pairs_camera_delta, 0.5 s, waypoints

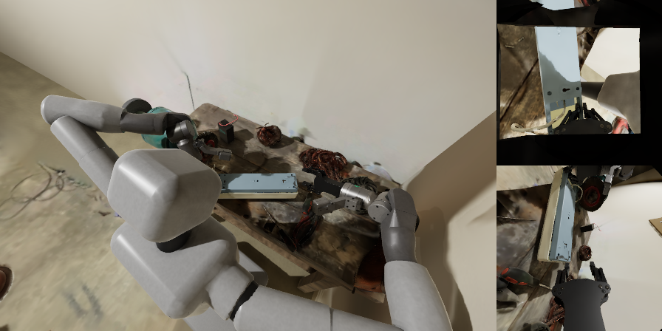R 211 42 729, -66 -29 70, -11 -88 -47, 52. L -142 97 783, 35 83 44, 0 47 -88, 10. Camera 791, 0 -57 -82

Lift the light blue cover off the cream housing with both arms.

R: position x=+0 y=+0 z=+0 grip=-1 | L: position x=+0 y=-15 z=-11 rotation rx=+0.0 ry=-0.1 rz=+0.0 grip=-10
